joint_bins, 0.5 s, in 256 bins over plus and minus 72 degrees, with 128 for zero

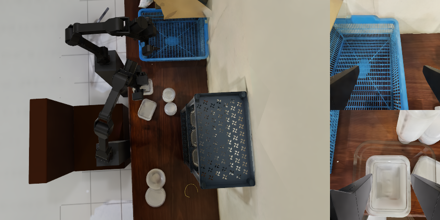R joints 65 124 122 -74 23 61, 260 89 162, 45 3 -89, 2 -100 -2, 55. L joints 0 71 73 -45 0 1, 353 303 269, 74 -1 -67, -1 -100 0, 86. Camera 358 -190 1363, 1 11 -99, 100 -6 1

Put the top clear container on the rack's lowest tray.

102 80 80 152 115 92 201 128 128 128 128 128 128 255
